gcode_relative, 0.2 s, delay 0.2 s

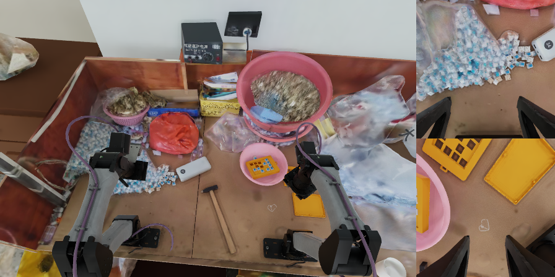R 196 -303 143, 6 -6 -100, -79 -61 -1, 39. L 204 310 174, 33 0 -94, 0 -100 0, 71. Camera -156 23 981, 55 2 -83, 8 -100 2

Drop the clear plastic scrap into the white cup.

T1 G91 G1 X-3.0 Y10.0 Z-38.5 A0.1 B-0.1 C1.8 S43.7
T2 G91 G1 X0.0 Y0.0 Z0.0 A0.0 B0.0 C0.0 S70.7
